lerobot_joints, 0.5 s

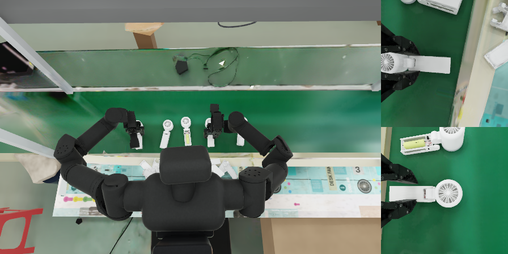R joints -35 -39 53 -94 -133 47 -77, 357 -135 15, -1 10 -100, 0 -100 -10, 37. L joints 131 121 110 -94 -46 -41 -67, 370 301 18, 2 8 -100, -19 98 7, 37. Camera -36 -31 1323, 33 1 -94, 0 -100 -1
{"right_j1.pos": -34.8, "right_j2.pos": -39.3, "right_j3.pos": 53.4, "right_j4.pos": -94.4, "right_j5.pos": -133.0, "right_j6.pos": 46.5, "right_j7.pos": -76.8, "right_grip.pos": 34, "left_j1.pos": 130.9, "left_j2.pos": 121.0, "left_j3.pos": 109.8, "left_j4.pos": -94.1, "left_j5.pos": -46.0, "left_j6.pos": -40.7, "left_j7.pos": -66.8, "left_grip.pos": 35}

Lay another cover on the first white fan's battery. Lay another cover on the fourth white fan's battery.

{"right_j1.pos": -36.2, "right_j2.pos": -39.5, "right_j3.pos": 55.5, "right_j4.pos": -94.4, "right_j5.pos": -133.1, "right_j6.pos": 45.5, "right_j7.pos": -77.1, "right_grip.pos": 24, "left_j1.pos": 130.9, "left_j2.pos": 121.0, "left_j3.pos": 109.8, "left_j4.pos": -94.1, "left_j5.pos": -46.0, "left_j6.pos": -40.7, "left_j7.pos": -66.8, "left_grip.pos": 25}
